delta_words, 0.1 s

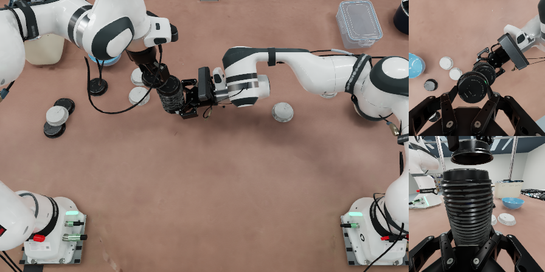R -135 953 507, -97 26 -1, -1 1 100, 84. L -170 795 512, 6 100 0, 79 -4 -61, 78. Camera 1034, -1 93 36, 100 1 0

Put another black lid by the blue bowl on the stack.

R right 0 close 11 L right 18 down 7 away 3 ccw 2 tipleft 3 close 40
